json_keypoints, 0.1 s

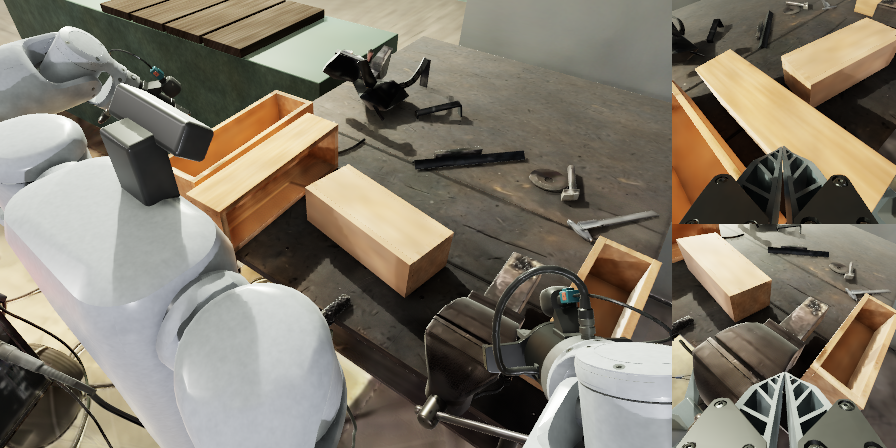R 286 -330 231, 63 37 -68, 62 -77 16, 0. L 311 346 207, 62 -38 -69, -61 -79 -11, 0. Camera -103 -355 706, 55 48 -68, 66 -76 0
{"right": {"points": [210.1, -374.4, 312.7, 279.8, -322.0, 229.7, 292.2, -337.3, 232.8]}, "left": {"points": [236.8, 391.4, 289.8, 305.3, 338.2, 206.2, 317.4, 354.0, 208.5]}}

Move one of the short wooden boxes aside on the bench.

{"right": {"points": [218.1, -364.4, 316.0, 285.7, -311.6, 231.5, 298.7, -326.3, 235.0]}, "left": {"points": [245.9, 385.5, 290.3, 312.3, 331.9, 205.3, 324.9, 347.2, 207.8]}}
